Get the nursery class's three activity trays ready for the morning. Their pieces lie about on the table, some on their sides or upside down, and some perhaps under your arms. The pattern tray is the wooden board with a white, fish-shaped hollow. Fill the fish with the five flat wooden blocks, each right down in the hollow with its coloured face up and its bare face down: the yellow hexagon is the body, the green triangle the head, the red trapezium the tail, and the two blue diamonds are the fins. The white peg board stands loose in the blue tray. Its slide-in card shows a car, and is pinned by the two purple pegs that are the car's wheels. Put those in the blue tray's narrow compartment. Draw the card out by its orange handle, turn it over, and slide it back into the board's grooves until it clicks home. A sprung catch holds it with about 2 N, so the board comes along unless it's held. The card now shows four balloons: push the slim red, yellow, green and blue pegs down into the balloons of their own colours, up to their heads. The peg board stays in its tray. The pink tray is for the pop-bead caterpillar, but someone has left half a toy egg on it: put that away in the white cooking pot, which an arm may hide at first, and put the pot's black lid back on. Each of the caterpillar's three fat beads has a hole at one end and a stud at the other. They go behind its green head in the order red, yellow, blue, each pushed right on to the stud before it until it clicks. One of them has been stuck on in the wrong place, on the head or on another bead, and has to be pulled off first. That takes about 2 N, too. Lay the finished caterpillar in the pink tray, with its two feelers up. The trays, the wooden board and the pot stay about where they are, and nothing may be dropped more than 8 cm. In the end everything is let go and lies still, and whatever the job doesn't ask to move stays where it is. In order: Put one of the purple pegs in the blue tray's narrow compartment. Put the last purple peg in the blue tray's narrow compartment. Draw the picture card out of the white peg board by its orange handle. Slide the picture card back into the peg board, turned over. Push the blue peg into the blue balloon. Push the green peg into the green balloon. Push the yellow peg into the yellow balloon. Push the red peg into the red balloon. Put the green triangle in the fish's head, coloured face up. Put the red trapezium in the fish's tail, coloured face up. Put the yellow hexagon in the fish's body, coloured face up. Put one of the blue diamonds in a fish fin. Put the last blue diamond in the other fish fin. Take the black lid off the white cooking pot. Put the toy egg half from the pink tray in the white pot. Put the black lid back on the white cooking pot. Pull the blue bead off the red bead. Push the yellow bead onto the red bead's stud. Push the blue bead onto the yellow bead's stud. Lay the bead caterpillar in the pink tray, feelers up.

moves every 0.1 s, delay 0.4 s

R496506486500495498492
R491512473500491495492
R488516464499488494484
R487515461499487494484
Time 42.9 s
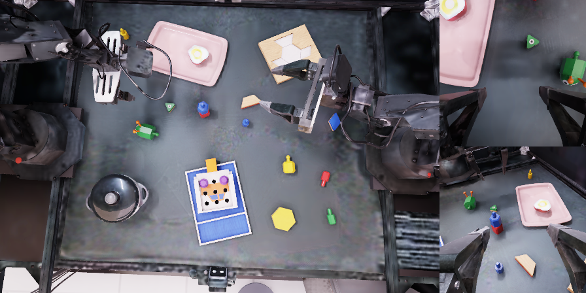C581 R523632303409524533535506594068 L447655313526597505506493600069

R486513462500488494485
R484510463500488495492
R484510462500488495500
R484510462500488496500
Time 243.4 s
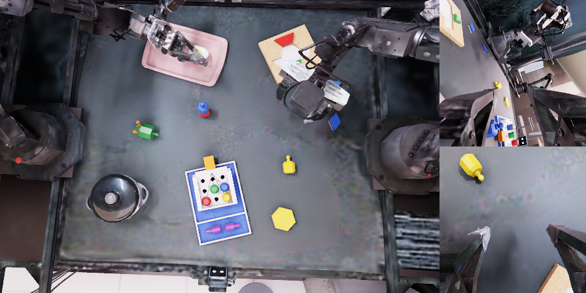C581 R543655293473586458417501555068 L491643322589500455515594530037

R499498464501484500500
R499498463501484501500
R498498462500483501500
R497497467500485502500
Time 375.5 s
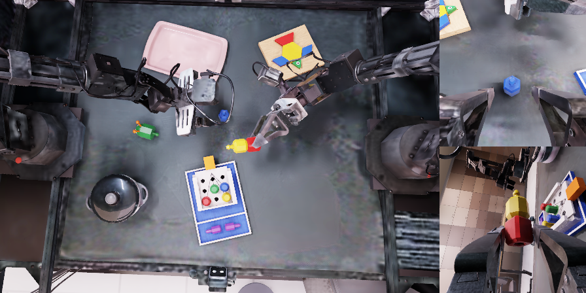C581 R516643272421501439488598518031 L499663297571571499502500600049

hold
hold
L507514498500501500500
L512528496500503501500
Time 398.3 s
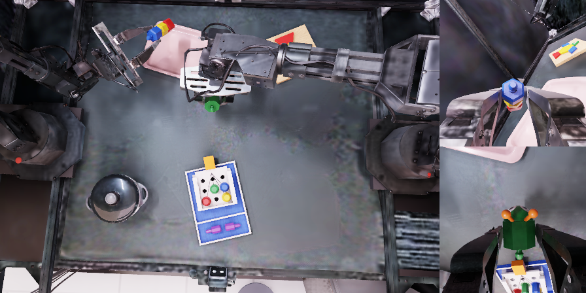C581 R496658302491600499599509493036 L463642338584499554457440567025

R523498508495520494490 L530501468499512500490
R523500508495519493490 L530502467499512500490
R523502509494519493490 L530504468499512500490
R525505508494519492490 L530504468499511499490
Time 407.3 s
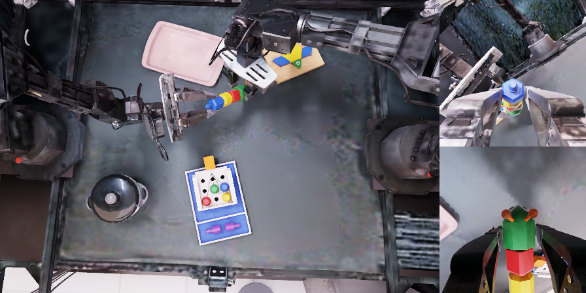C581 R513658307508597478567478429036 L499642296600495507491441580025

R503499502
R503499502
R502499502
R502500501
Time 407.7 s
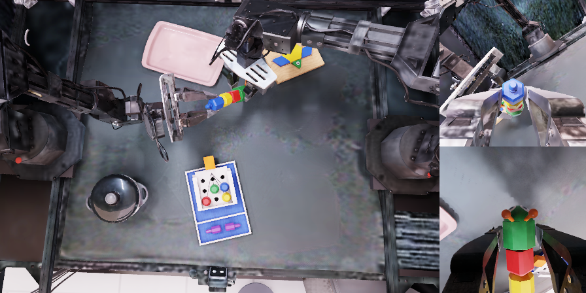C581 R513658306507597477567478429036 L499642296600495507491441580025

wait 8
L500499500500501500515
L500500500500501500515
L500499500500500500511
hold
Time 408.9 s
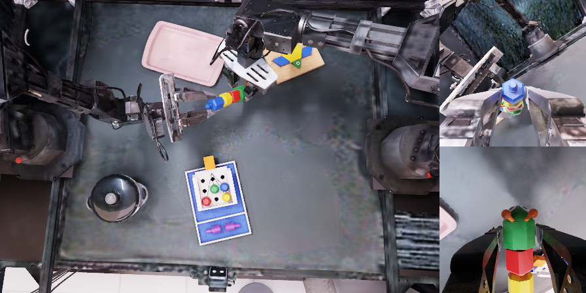C581 R513658306507597477567478429036 L499642296600495507491441580025

hold
hold
hold
R494496505501494504490 L485500499
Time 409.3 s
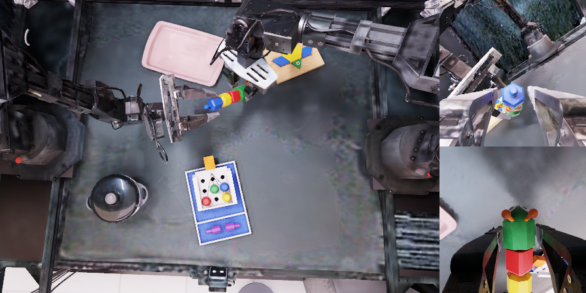C581 R513658306507597477567479429036 L499642296600495507492441580039

R488492508503488508490 L470501499
R487492508503489508490 L472500499
R485490510504490508490 L480500486501504500500
R483489510504488509490 L485501471501508501500
R483490510504488509490 L487501465501509501500
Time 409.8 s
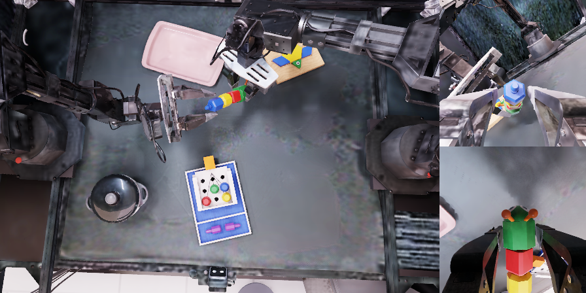C581 R513658306507597478571480432036 L496642296600495507492441581039

R484493511504488508490 L491501458501511501500
R484494511504488508490 L495502456501512500500
R483495511504487508490 L497501455501512500500
R481499513505485508490 L498502469501508501500
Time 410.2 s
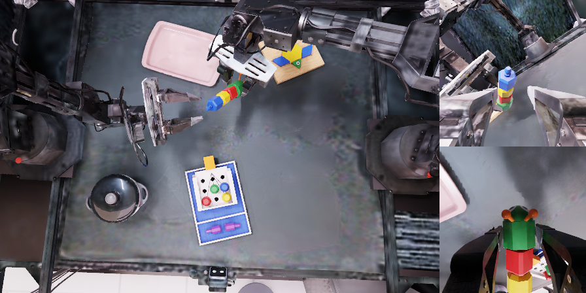C581 R510656309501598482581488443036 L489642292600495503495442581039

R479501514505482509490 L498503483501504501500
R478503515506480509490 L498503496
R477504516506480509490 L498502498
R477503515507480508490 L498503498
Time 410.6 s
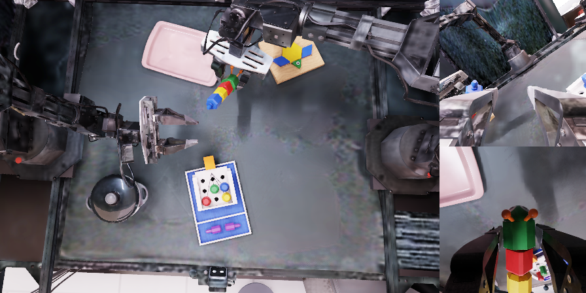C581 R505653312495599485590498457036 L487642278599495490505441581039

R477503516507480508490 L498503497
R477504514508480508490 L499503499
R477504515508480508490 L499503498
R476503515509480508490 L500502498
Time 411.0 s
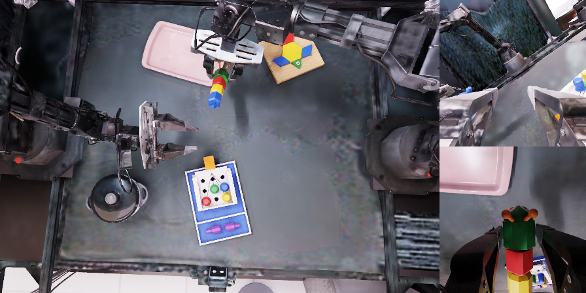C581 R499654316488599490598509482036 L487642276599495488507441581039

R476503514509480508490 L500502499
R476502513509480508490
R475501512509480508490
R475501513510480508490
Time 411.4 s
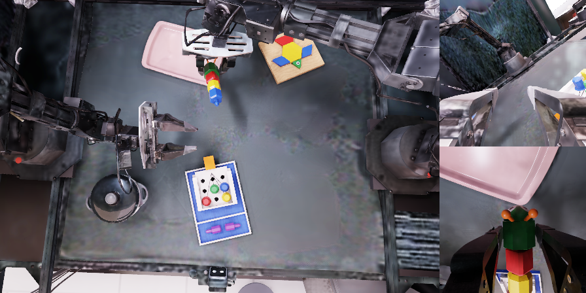C581 R493655320483598494598518509036 L487642275599495488507441580039

R475502512510480507490
R476502514510480507490
R476502513510480507490
R475501512511480507490
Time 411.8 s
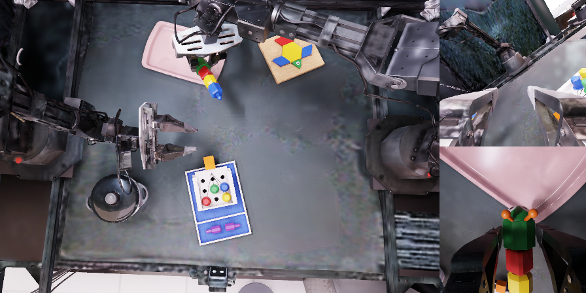C581 R487656324476597499591523535036 L487642275599496488507441580039

R476501513512481507490
R476500512512481506490
R475500512512481506490
R474501512513480506490
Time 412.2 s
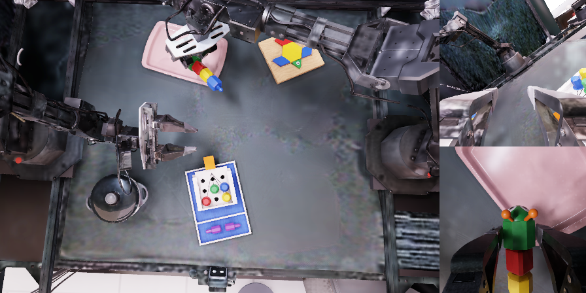C581 R481658329470595503577523560036 L487643275599496488507441580039

R472503512513480507490
R470505513513481507490
R470507512513482506490
R477503509509488505490
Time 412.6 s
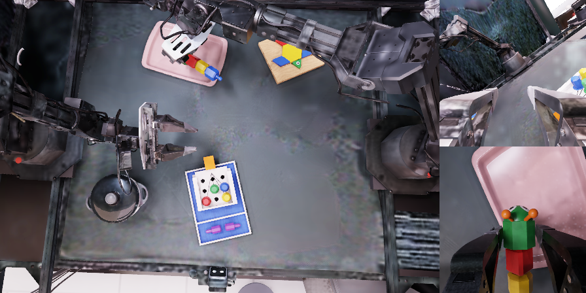C581 R475659334464593508559516579036 L487643275599496488507441580039

R483507504506493504490
R486508502504495504490
R486508502504495504490
R487506502503496504490
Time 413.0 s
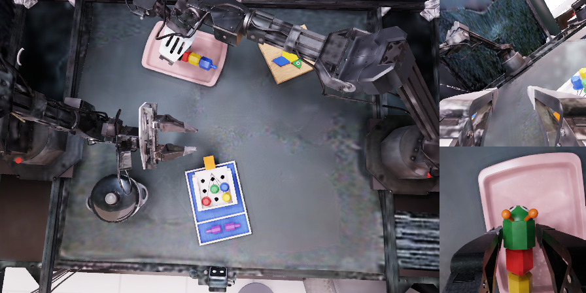C581 R467663339458590512539506592036 L487643275599496488507441580039

R488505499503497503490
R489502500503498504490
R489501499502497503490
R490501499502497503490
